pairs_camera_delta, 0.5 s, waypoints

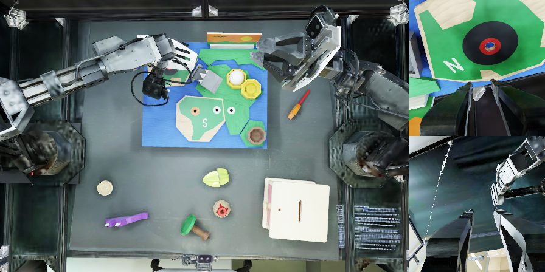R 96 -149 490, -96 -24 -12, -20 33 92, 22. L -74 -234 761, 13 -27 95, -95 -32 4, 20. Camera 861, -2 -5 -100

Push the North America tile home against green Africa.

R: position x=+0 y=+0 z=+0 rotation rx=+0.0 ry=+0.1 rz=+0.0 grip=-1 | L: position x=+0 y=+0 z=+13 rotation rx=-0.1 ry=+0.1 rz=-0.5 grip=-1
